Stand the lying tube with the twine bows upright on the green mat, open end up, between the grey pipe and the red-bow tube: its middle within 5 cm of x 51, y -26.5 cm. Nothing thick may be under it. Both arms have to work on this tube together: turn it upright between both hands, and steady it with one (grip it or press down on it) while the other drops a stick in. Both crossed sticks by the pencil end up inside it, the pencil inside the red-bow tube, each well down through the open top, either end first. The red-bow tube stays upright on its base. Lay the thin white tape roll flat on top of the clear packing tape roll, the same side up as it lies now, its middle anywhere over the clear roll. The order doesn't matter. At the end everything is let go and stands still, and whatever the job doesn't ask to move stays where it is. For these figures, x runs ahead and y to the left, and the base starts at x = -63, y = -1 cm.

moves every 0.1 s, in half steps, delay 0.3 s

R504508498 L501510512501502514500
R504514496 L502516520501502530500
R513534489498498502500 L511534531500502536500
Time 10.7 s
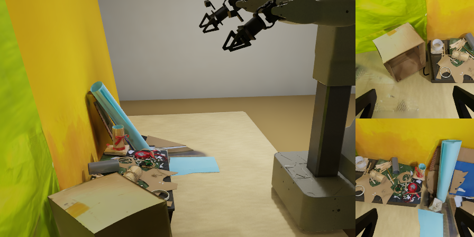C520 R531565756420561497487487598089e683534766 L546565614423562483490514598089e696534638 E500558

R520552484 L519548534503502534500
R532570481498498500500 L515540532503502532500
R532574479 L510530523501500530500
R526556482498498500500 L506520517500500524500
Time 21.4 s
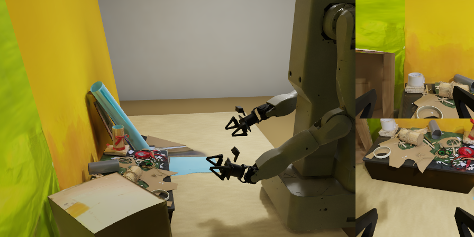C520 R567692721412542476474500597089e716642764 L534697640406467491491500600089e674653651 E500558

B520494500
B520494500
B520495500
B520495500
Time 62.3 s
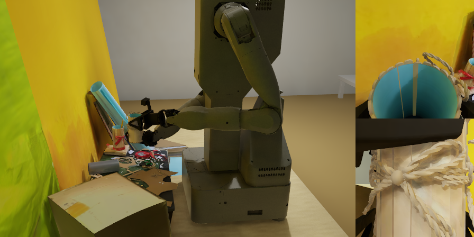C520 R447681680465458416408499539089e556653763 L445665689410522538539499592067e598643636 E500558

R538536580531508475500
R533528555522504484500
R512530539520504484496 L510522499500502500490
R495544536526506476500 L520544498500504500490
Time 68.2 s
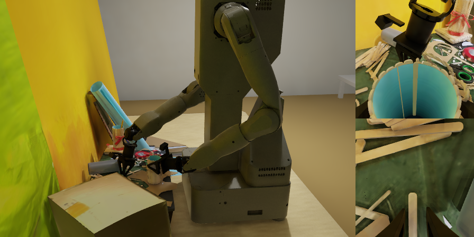C520 R429745701477594475440507580024e532650757 L467720687416522550551499586066e598644638 E500558

R498508500
R500508500
R498508500
R500508500500500500482
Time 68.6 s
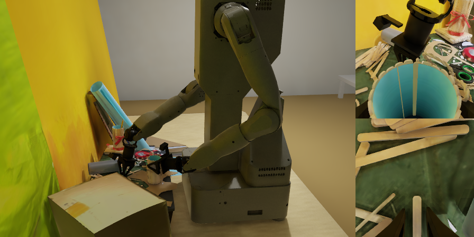C520 R429745700477594474440508580024e530650758 L467720687416522550551499586066e598644638 E500558

R500508500500500500482 L502504500
R502506500500500500493
R502506504
R502506502
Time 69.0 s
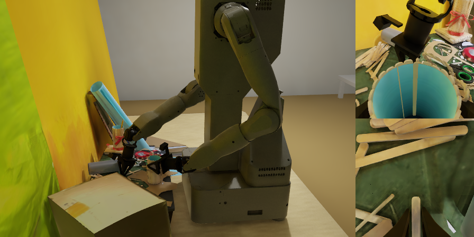C520 R429745700477594474440508580011e530649758 L467720687416522550551499586066e598644638 E500558

R500506502 L500504500
R500506502
R500506502
R500506502
R500506504
R500506502
R500506502
R500506502
R500506502
R500506502
R500506502
R500506502
R500506502
R500506502
R496480498491496507500
R492454495482492516500
R491426493474490522500
R503426492474488522500
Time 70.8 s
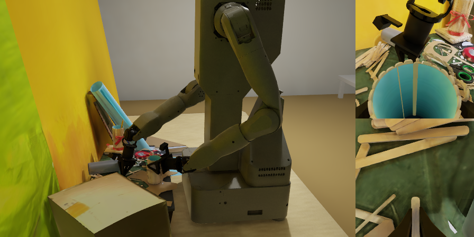C520 R428745700476593473440508580008e531650759 L467721687416522550551499586066e598644638 E500558

R517420488472488521500
R526410482472488521500
R541400476472486521500
R548396477472486521500
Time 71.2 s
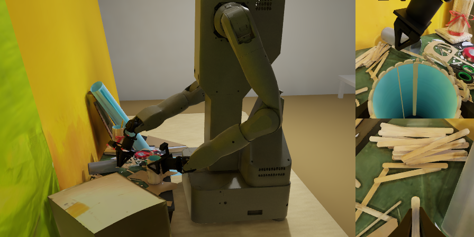C520 R425730698464583457434510574008e537652768 L467721687416522550551499586066e598644638 E500558

R554396477472486521500
R557396475472486521500
R561402472470486523500
R563408468470486523500
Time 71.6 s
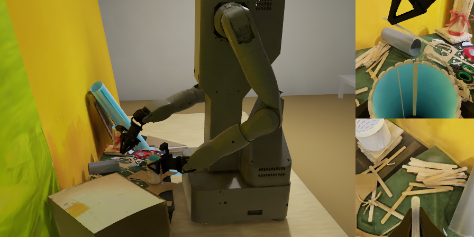C520 R430709694456566439426511566008e549653778 L467721687416522550551499586066e598644638 E500558

R568430466470486523500
R568448464470486523500
R570470461472486521500
R570482459472486519500
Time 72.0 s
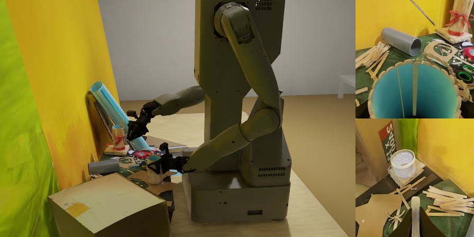C520 R439691690452546425419510558008e559652784 L467721687416522550551499586066e598644638 E500558

R547492470483490510500
R541500476485492509500
R539494474483492512500
R539494474483492512500
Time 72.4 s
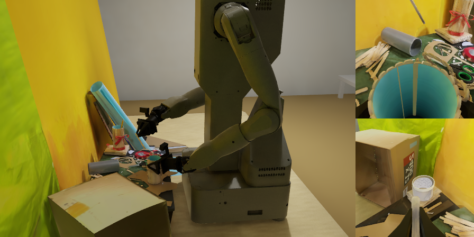C520 R453682682454519413412506548008e568651786 L467721687416522550551499586066e598644638 E500558

R535500475487492509500
R530500477489494507500
R524496482491496505500
R520496484492496503500
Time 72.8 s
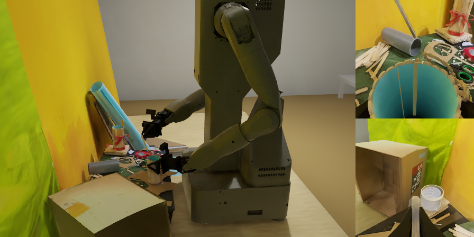C520 R459681679457507410410502543008e571651786 L467721687416522550551499586066e598644638 E500558

R520498484494494503500
R517498486494494503500
R517496486493496505500
R515496485493496505500
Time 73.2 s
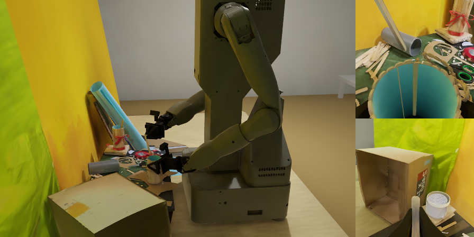C520 R463681676459500409409501541008e572651785 L467721687416522550551499586066e598644638 E500558

R513498487494496501500
R509498491
R503496494
R503496494
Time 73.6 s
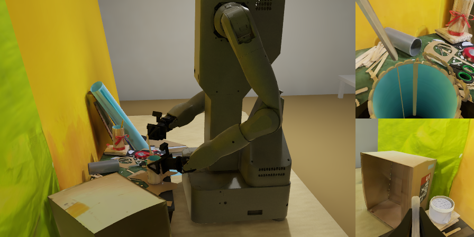C520 R465681675461496408408499539008e572651784 L467721687416522550551499586066e598644638 E500558

R503496494
R503496494
R502498496
hold
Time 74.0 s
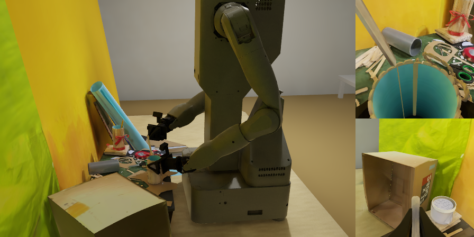C520 R466681675461495408408499539008e572651784 L467721687416522550551499586066e598644638 E500558

hold
hold
hold
hold
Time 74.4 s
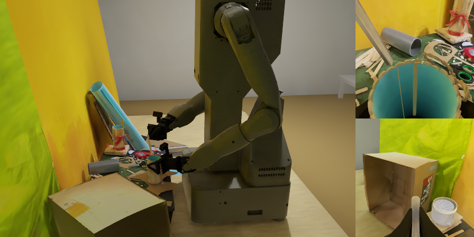C520 R466680674461495408408500539008e572651784 L467721687416522550551499586066e598644638 E500558

hold
R500504500
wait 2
R503524506
R505544511
R506562517
R504564518
R504562518
R504564517500502502500
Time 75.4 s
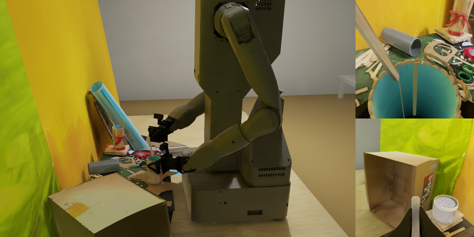C520 R467685675462494408408500538008e572651784 L467721687416522550551499586066e598644638 E500558

R500558516
R501554514
R497532510
R494516503
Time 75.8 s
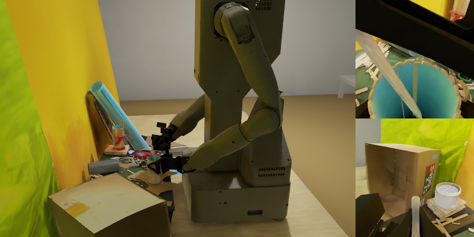C520 R470697678462494408408500538008e571651783 L467721687416522550551499586066e598644638 E500558

R496510502502500498516
R498508502500500500516
R500508502500498500512
R502508500
